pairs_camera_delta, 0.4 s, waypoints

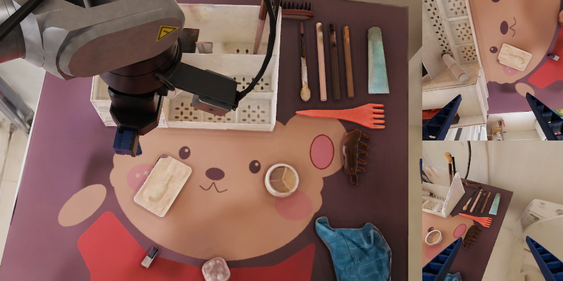R 315 21 657, -19 -57 80, 96 -26 5, 101. L -90 -37 710, -2 33 94, -15 93 -33, 100. Camera 802, 0 -30 -95

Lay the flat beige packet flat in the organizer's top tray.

L: position x=+17 y=+63 z=-26 rotation rx=+1.1 ry=+3.2 rz=+3.5 grip=+1
